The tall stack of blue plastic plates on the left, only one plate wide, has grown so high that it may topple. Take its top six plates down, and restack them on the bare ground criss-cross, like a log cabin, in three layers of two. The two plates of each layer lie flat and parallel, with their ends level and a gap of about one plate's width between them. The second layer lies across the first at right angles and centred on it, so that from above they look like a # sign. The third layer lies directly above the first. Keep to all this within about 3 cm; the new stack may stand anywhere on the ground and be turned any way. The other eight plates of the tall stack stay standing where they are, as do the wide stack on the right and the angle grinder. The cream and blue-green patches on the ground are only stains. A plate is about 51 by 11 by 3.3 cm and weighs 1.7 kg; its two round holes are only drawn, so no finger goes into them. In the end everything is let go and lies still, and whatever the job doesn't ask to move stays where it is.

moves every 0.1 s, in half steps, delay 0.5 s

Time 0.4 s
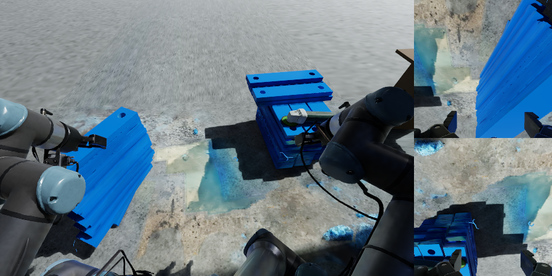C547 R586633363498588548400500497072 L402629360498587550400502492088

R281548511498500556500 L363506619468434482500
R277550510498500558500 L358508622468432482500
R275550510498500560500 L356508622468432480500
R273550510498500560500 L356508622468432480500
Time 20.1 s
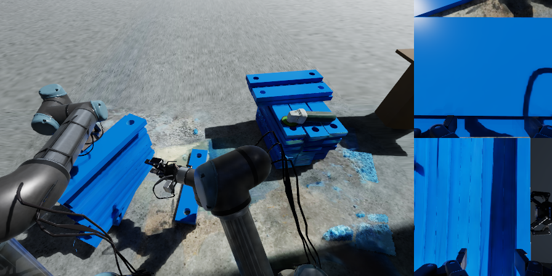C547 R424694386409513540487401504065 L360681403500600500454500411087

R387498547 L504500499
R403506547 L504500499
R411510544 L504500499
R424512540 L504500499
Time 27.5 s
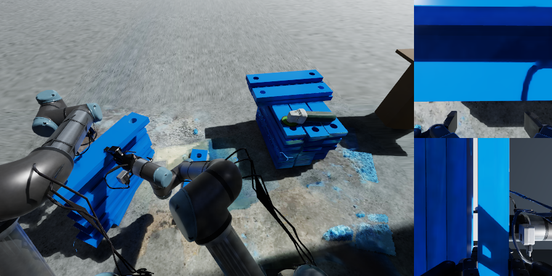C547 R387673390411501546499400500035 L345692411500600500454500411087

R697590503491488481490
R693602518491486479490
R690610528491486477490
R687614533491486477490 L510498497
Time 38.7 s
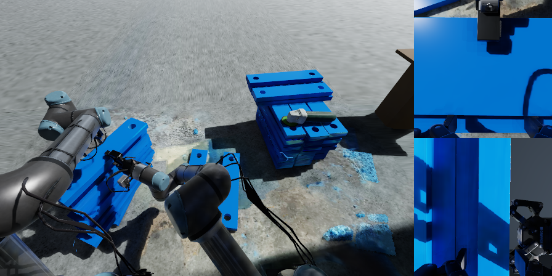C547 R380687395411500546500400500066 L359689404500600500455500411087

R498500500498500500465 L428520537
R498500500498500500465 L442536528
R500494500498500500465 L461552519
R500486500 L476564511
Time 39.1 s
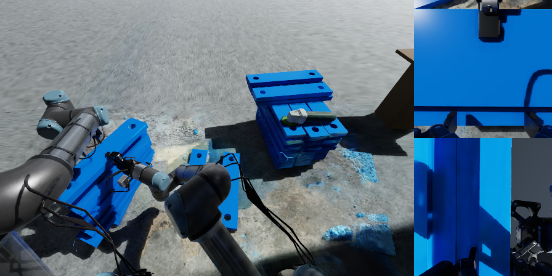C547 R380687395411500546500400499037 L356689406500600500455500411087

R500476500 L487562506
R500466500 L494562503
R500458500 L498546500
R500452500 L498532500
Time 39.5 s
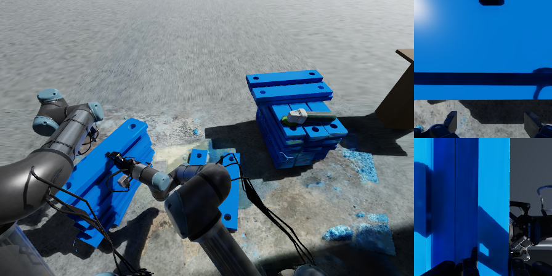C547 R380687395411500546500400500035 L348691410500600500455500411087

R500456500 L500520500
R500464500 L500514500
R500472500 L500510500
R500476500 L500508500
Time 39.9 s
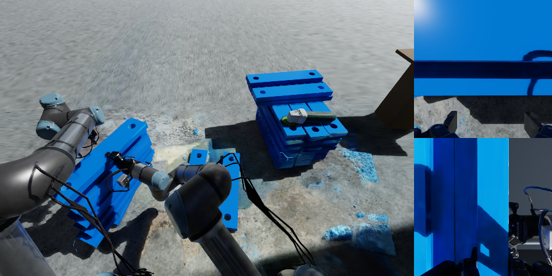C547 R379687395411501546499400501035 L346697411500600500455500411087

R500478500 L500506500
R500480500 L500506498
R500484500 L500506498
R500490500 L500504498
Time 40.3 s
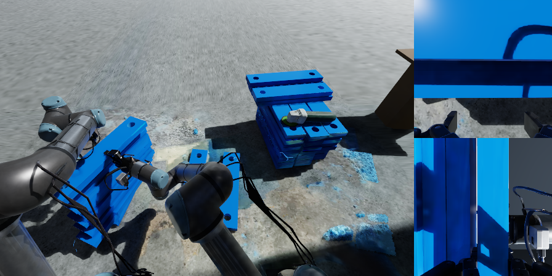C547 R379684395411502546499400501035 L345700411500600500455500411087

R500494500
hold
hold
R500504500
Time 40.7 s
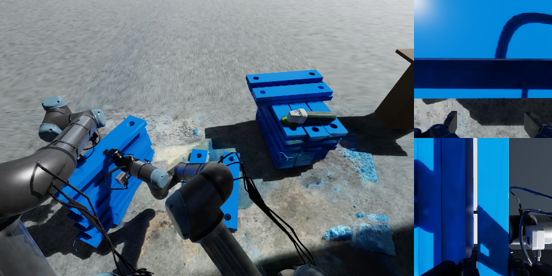C547 R379682395411501546499400501035 L345700412500600500455500411087

R500506500
R500506500
R500506500
R500506500
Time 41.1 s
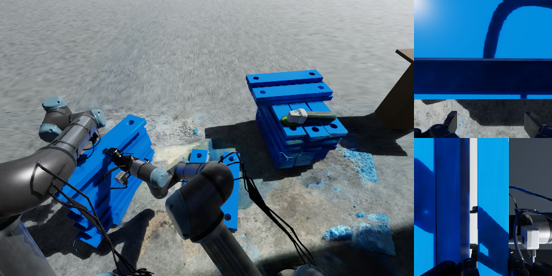C547 R379680395411500546500400500035 L346701411500600500455500411087

R500506500
R500506500
R513506494
R524504487
R548502474
R569494465
R600488449
R626488436
R654488422
R674486411
R693494413500504498490
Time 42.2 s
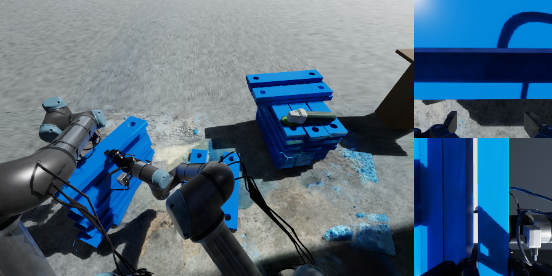C547 R382682394411501546499400501035 L345701411500600500455500411087

R705502419500508498490
R710522454497520492490 L508498499
R712542484494530487490 L519496496
R700566531488544482490 L525494493
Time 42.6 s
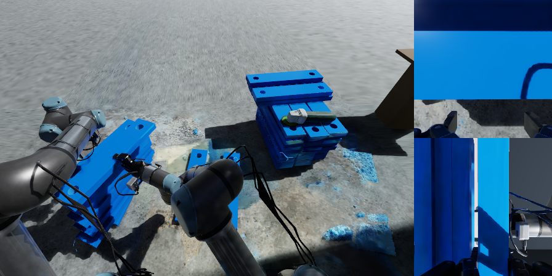C547 R396681387411501546500400501035 L345701411500600500455500411087

R689584568485554480490 L531492492
R677596597481560477490 L530492490
R668606616479566477490 L528492490
R663610625477568477490 L528492490
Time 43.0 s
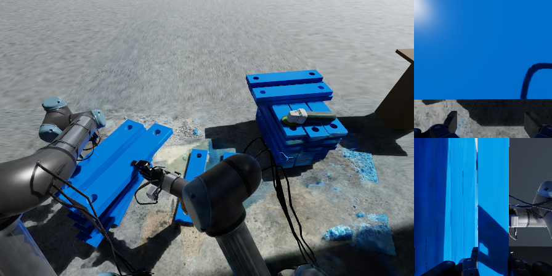C547 R419682378413502549498400501035 L346701411500600500455500411087

R660616629475568478490 L528492488
R660620631472570480490 L530492486
R658620630470570482490 L532492484
R658620632468570484490 L537492483
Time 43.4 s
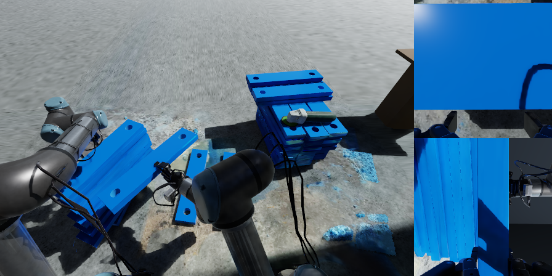C547 R442692385425512565491401508035 L349700410500600500455500411087

R658620632468570486490 L539492483
R658620632467570487490 L539492483
R658618632467570489490 L541492483
R658618630467570493490 L539492483
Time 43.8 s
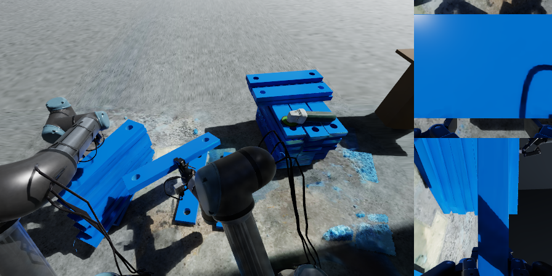C547 R461705400448525581487403522035 L351700409500600500455500411087

R658618630466570495490 L539492483
R640626614470562498490 L530494486
R624636600474554498490 L521494491
R589636571482540500490 L515496494
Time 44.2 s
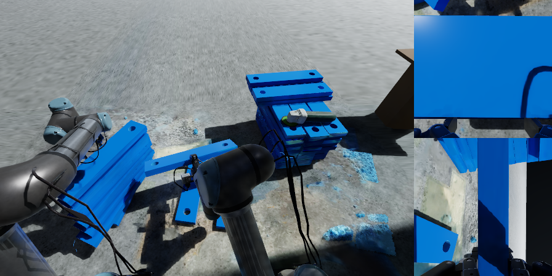C547 R480719416474539588490408538035 L355699407500600500455500411087

R560636547488526500490 L510496497
R535616525494516499490 L506498497
R518598513496508499490 L506498499
R509576505 L504498499
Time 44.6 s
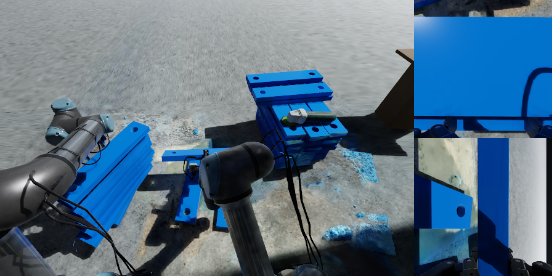C547 R497734432500552586500414552035 L359698405500600500455500411087

R506560503 L504498499
R504540503 L504498499
R504526501 L504498499
R504514501 L504498499
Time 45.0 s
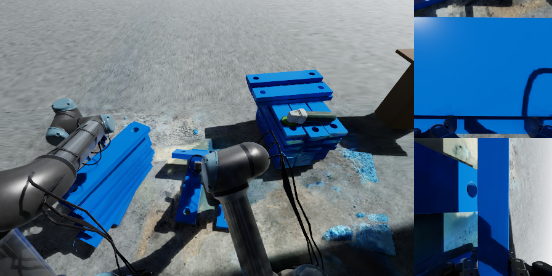C547 R506748438510557582507418556035 L360698405500600500455500411087

R504506501 L504498499
L504498499
L504498499
L504498499
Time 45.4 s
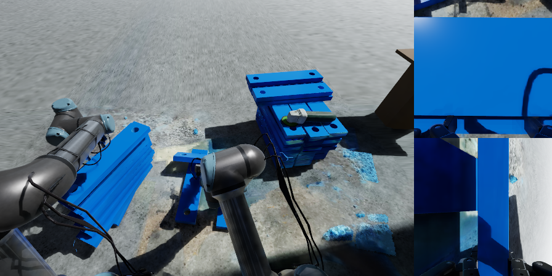C547 R506758439512558581508418557035 L360698405500600500455500411087

L504498499
L504498499
L504498499
L504498499
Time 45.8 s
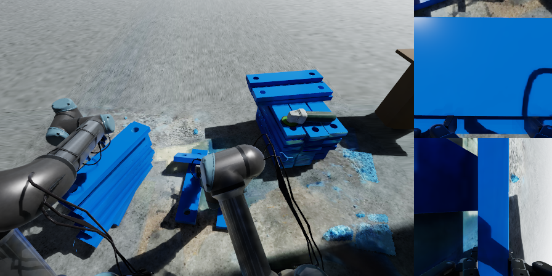C547 R507759439512558581508418557035 L360698405500600500455500411087

L504498499
L504498499
R498500500500500500531 L504498499
R498502500500500500531 L504498499
R498502500500500500531 L504498499
R498504500500500500531 L504498499
R499514496500500500529 L504498499
R497528490498500500513 L504498499
R498540486 L504498499
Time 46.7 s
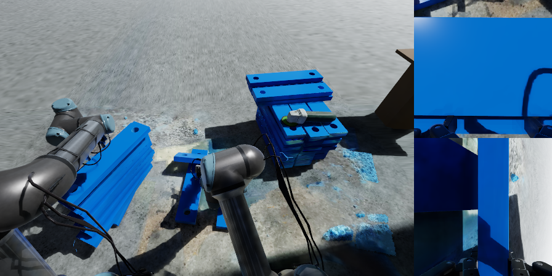C547 R507759439512557581508418557035 L360698405500600500455500411087

R496548481 L504498499
R497554479 L504498499
R497556477 L504498499
R496548467 L504498499
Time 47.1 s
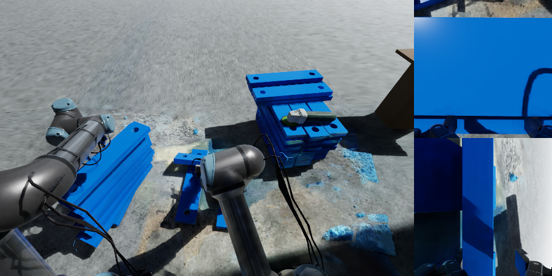C547 R507759439512557581508418556066 L360698405500600500455500411087

R493540459 L504498499
R493528449 L504498499
R492520442 L504498499
R492504442 L504498499
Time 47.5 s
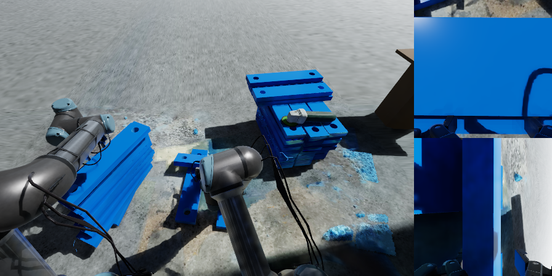C547 R507763438512557581508418556066 L360698405500600500455500411087

R491490444 L504498499
R494458455 L504498499
R495428465 L504498499
R490392468500498500500 L504498499
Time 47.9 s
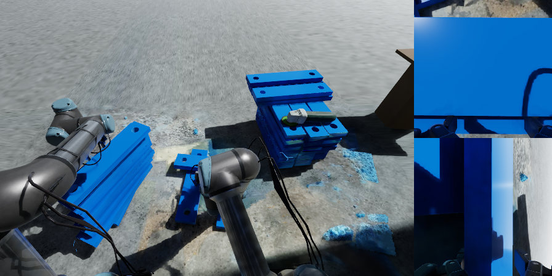C547 R506768434512557581508418556066 L360698405500600500455500411087

R486364468500496500500 L504498499
R453350459506482499500 L504498499
R418346447512470500500 L504498499
R378360435520454499500 L504498499
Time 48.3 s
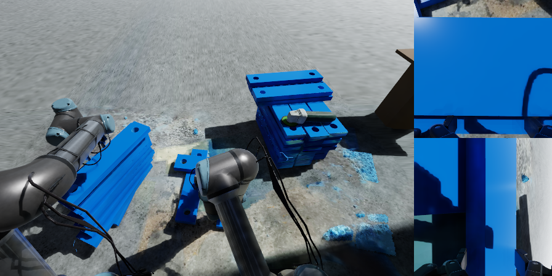C547 R505766428512557581508418556065 L360698405500600500455500411087

R348376427526444500500 L504498499
R327390422530436502500 L504498499
R315398418532432502500 L504498499
R310402416531430506500 L504498499
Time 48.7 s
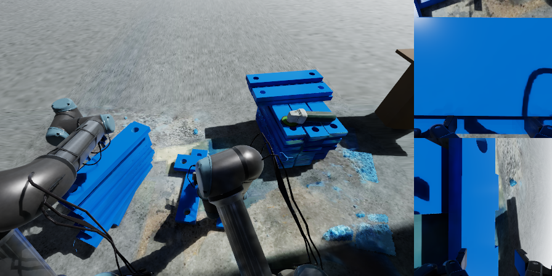C547 R503751424510556582507417555065 L360698405500600500455500411087

R308404415533428509500 L504498499
R306404413533428511500 L504498499
R306404413533428513500 L504498499
R304404413530428514500 L504498499
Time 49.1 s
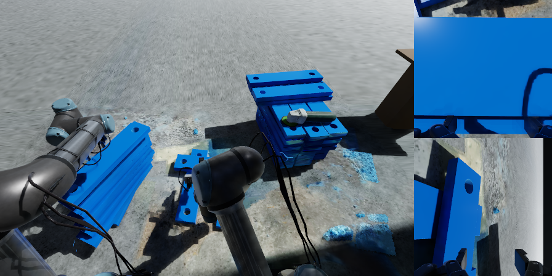C547 R487735417492547588496412547065 L360698405500600500455500411087

R304406411530428518500 L504498499
R306406411528426520500 L504498499
R306408411525426522500 L504498499
R306412411523428523500 L504498499
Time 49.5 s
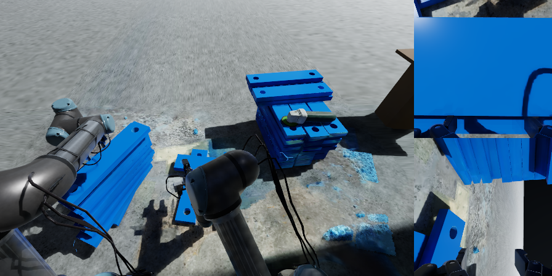C547 R467724408469536588489407534065 L360698405500600500455500411087

R306412413521428523500 L504498499
R305426437517438523500 L504498499
R303438463514448518500 L504498499
R319460496508464513500 L504498499
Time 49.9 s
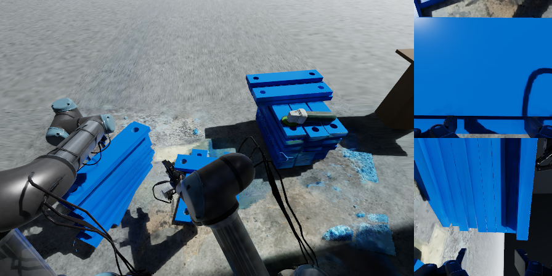C547 R443712399442521578488402517065 L360698405500600500455500411087

R334478522503476506500 L504498499
R360492534501486504500 L504498499
R382500538500492500500 L504498499
R398506539 L504498499
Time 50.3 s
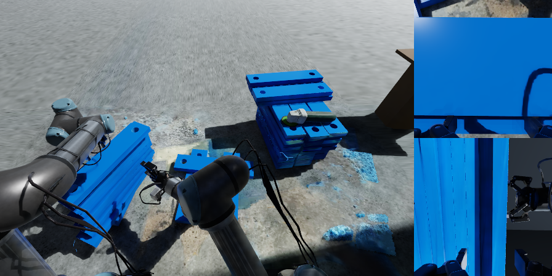C547 R417699388418505557496400503065 L360698405500600500455500411087

R408508540 L504498499
R420510536 L504498499
R431510531 L504498499
R451510522 L504498499
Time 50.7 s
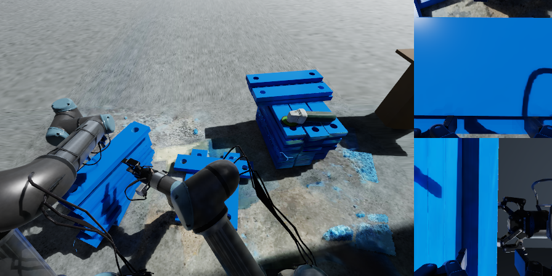C547 R397694390412499547500400499065 L360698405500600500455500411087

R468510512 L504498499
R481510506 L504498499
R490512503 L504498499
R494512499 L504498499
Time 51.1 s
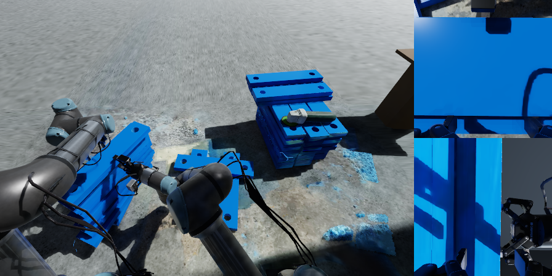C547 R386694395411499546500400499065 L360698405500600500455500411087

R496512499 L504498499
R498512498 L504498499
R498512498 L504498499
R498510498 L504498499
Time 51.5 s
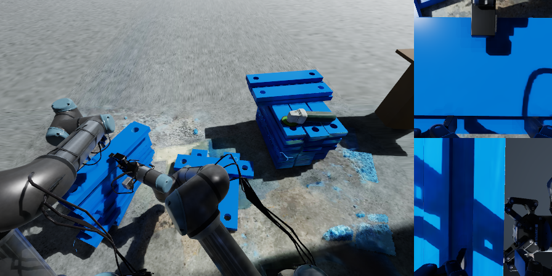C547 R381694397411499546500400499065 L360698405500600500455500411087

R498510498 L504498499
R498510498 L504498499
R498510498 L504498499
R498510498 L504498499
R498510498 L504498499
R498510498 L504498499
R498508498 L504498499
R500504500 L504498499
L504498499
L504498499
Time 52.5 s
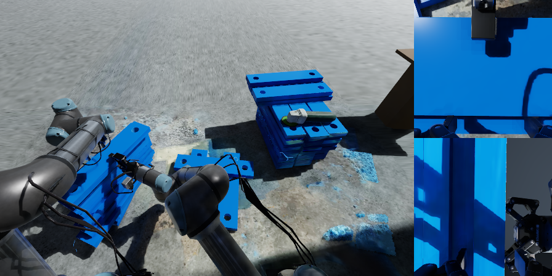C547 R381694397411499546500400499065 L360698405500600500455500411087

L504498499
L504498499
R500498500500500502460 L495498503
R500496500500500502460 L485498508
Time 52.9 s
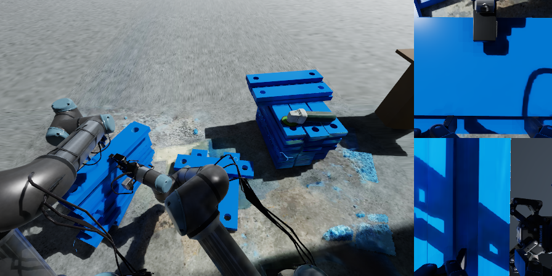C547 R380695397411500545500400500065 L360698405500600500455500411087

R500496500500500502460 L465498517
R500498502 L446500529
R500498502500500500460 L429500535
R500498502500500500460 L418502541
R500500502500500500465 L429516535
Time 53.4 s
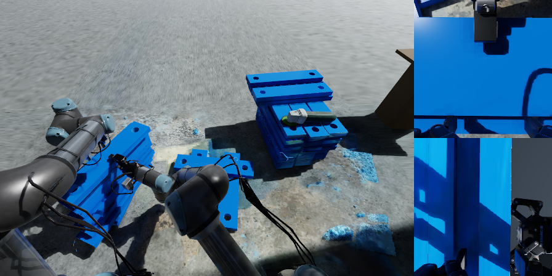C547 R380696397411500545499400500065 L360698405500600500455500411087

R500500502500500500465 L442532528
R500494502500500500465 L461548519
R502486502 L478560511
R502476502 L487558506
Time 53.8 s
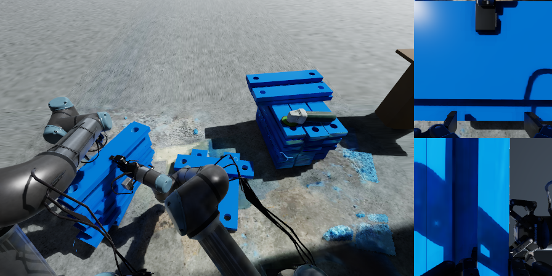C547 R380695397411500545500400500035 L355698408500600500455500411087

R502466502 L494556503
R502458502 L498542500
R502452502 L500528500
R500454500 L500516498
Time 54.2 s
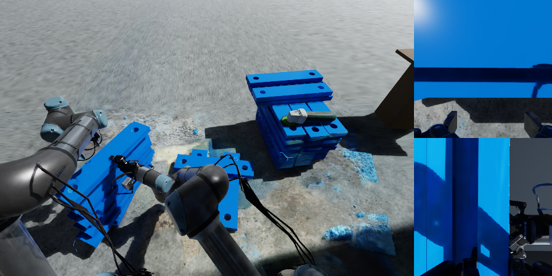C547 R380695397411500545500400500035 L348700411500600500455500411087

R500462500 L500510498
R500470500 L500506498
R500476500
R500478500
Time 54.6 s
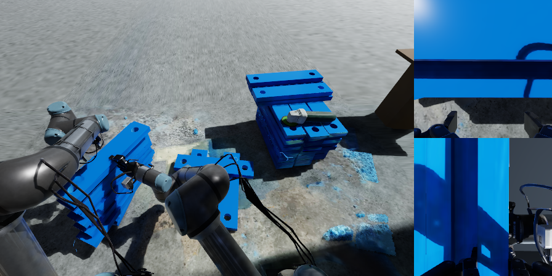C547 R380694397411501545499400501035 L346707412500600500455500411087

R500480500
R500484500
R500490500
R500494500
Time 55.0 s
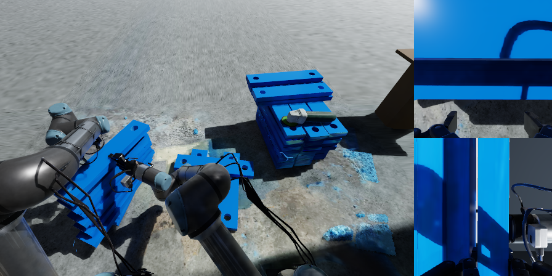C547 R380692397411501545499400501035 L346709412500600500455500411087

hold
hold
hold
R500504500
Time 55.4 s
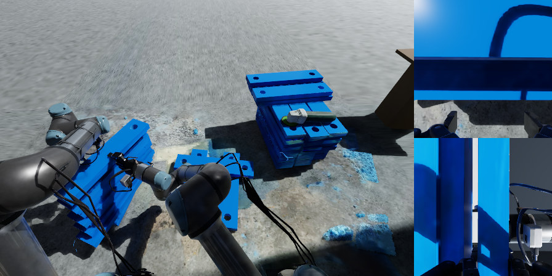C547 R381690397411500545500400500035 L346709412500600500455500411087

R500504500
R500504500
R500504500
R500504500
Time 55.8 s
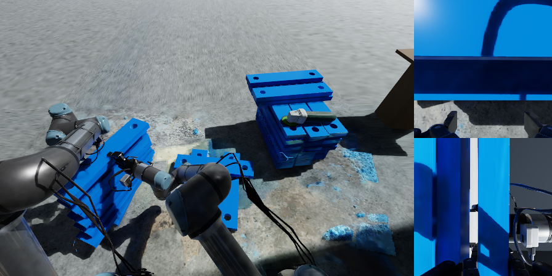C547 R381689397411500545500400500035 L346709412500600500455500411087

R500504500
R500504500
R511504493
R522502489
R548500476
R569492465
R600488451
R623488438
R653492426500504500490
R675494417
R693508419497514495490 L510498501
R704520423495522491490 L520496503
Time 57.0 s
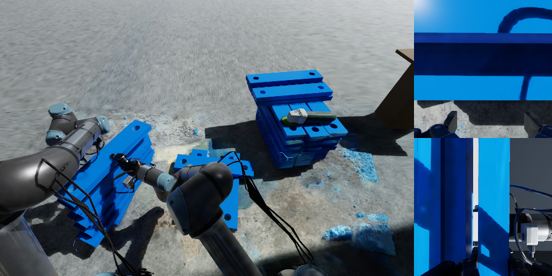C547 R385690394411500545500400500035 L346709412500600500455500411087

R704544443490538485490 L528494502
R703562463487550480490 L534494501
R690580481483560477490 L533492496
R680590494479566475490 L529492494
